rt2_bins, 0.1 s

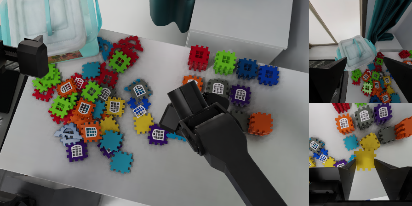R 300 -86 94, 24 -4 -97, -20 -98 -1, 39. L 357 318 282, 78 2 -62, 1 -100 -1, 86. Camera 163 -7 785, 25 6 -97, 25 -97 0

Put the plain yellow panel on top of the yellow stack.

0 131 127 127 128 128 128 255 128 128 128 128 128 128 0
